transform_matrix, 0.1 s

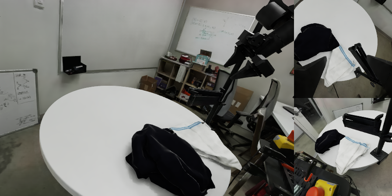R 424 -122 377, 52 -1 -85, 48 -82 30, 86. Camera 392 473 403, 44 -81 -38, -78 -56 28
matrix: 0.707 0.480 0.519 0.424 0.566 -0.825 -0.007 -0.122 0.425 0.299 -0.854 0.377; gripper: 0.086

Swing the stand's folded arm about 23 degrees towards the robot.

matrix: 0.699 0.513 0.499 0.431 0.599 -0.800 -0.017 -0.132 0.391 0.310 -0.867 0.369
